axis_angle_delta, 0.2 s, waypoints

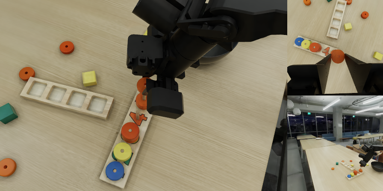R 474 -125 91, 45 3 -89, 8 -100 0, 33. Camera 456 129 549, 4 -44 -89, -100 -9 -1

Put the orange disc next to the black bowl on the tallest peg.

position: 0.2 0.3 -0.2; rotation: -0.08 -0.12 0.99 1.1; gripper: 2.7
